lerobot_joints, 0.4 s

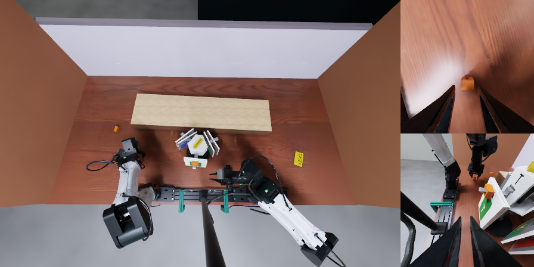R joints 41 25 15 -20 -43 -25, 79 -33 158, 3 93 -37, 100 -1 6, 16. L joints 25 65 26 -36 -19 -48, 167 379 42, 13 41 -91, 95 -30 0, 38. Camera 23 32 896, 34 -1 -94, 1 -100 1
{"right_j1.pos": 41.1, "right_j2.pos": 24.6, "right_j3.pos": 14.6, "right_j4.pos": -20.4, "right_j5.pos": -42.9, "right_j6.pos": -25.4, "right_grip.pos": 16, "left_j1.pos": 24.5, "left_j2.pos": 64.6, "left_j3.pos": 26.4, "left_j4.pos": -35.8, "left_j5.pos": -19.1, "left_j6.pos": -47.6, "left_grip.pos": 39}

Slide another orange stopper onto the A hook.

{"right_j1.pos": 41.1, "right_j2.pos": 24.6, "right_j3.pos": 14.6, "right_j4.pos": -20.4, "right_j5.pos": -42.9, "right_j6.pos": -25.4, "right_grip.pos": 16, "left_j1.pos": 25.9, "left_j2.pos": 68.7, "left_j3.pos": 25.0, "left_j4.pos": -31.1, "left_j5.pos": -19.2, "left_j6.pos": -48.2, "left_grip.pos": 39}
